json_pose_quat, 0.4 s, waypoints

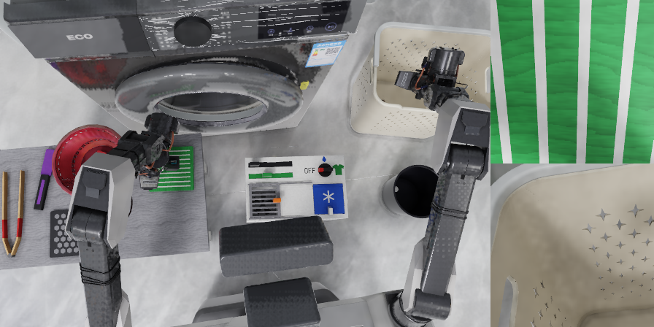R 551 -485 400, 55 -5 -83, -27 -95 -12, 31. L 387 271 417, 4 36 -93, -99 10 -1, 80. Camera 196 25 1400, 17 -2 -99, -14 -99 0
{"right": {"position": [0.551, -0.485, 0.400], "rotation": [0.020, -0.945, 0.149, -0.290], "gripper": 0.031}, "left": {"position": [0.387, 0.271, 0.417], "rotation": [0.140, -0.659, 0.728, 0.123], "gripper": 0.080}}

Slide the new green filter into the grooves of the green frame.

{"right": {"position": [0.496, -0.371, 0.413], "rotation": [0.186, -0.933, 0.119, -0.284], "gripper": 0.032}, "left": {"position": [0.389, 0.229, 0.413], "rotation": [0.152, -0.594, 0.782, 0.113]}}
